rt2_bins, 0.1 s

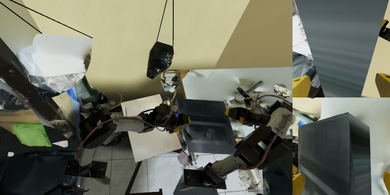R 279 -416 195, 46 65 -61, 17 -74 -65, 94. L 229 -187 134, 9 -93 -36, 6 -36 93, 77. Camera -130 4 916, 55 2 -83, 8 -100 2

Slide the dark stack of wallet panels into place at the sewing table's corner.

0 129 127 131 125 127 127 0 128 128 128 127 128 128 45
